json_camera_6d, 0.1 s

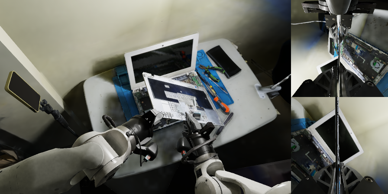R 141 65 727, -22 -74 64, 46 -66 -60, 5. L 42 57 660, 59 -27 76, -46 66 60, 5. Camera 860, 0 -42 -91
{"right": {"position": [0.141, 0.065, 0.727], "rotation": [-0.859, -0.161, -0.485, 0.460, -0.656, -0.598], "gripper": 0.005}, "left": {"position": [0.042, 0.057, 0.660], "rotation": [0.659, 0.704, -0.263, -0.460, 0.655, 0.600], "gripper": 0.005}}

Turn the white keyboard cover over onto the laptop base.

{"right": {"position": [0.139, 0.058, 0.721], "rotation": [-0.827, -0.211, -0.521, 0.524, -0.627, -0.576], "gripper": 0.000}, "left": {"position": [0.043, 0.045, 0.650], "rotation": [0.635, 0.737, -0.231, -0.516, 0.627, 0.583], "gripper": 0.000}}
